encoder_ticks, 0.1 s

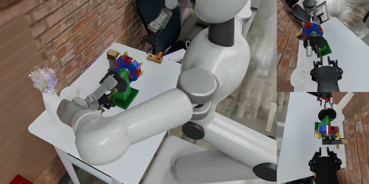R joints 106 83 -116 -119 32 13 48, 370 -192 217, 25 55 -80, 94 5 33, 24. L joints -93 56 128 -89 -46 -30 -40, 389 129 149, 1 -83 -56, -93 21 -31, 23. Camera -76 710 983, 32 -60 -73, -88 -47 0
3253,2993,728,692,2415,2191,2589,24,990,2688,3502,1040,1529,1704,1591,23

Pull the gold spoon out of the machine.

3244,2998,729,688,2455,2136,2545,25,978,2658,3501,1067,1461,1774,1541,22
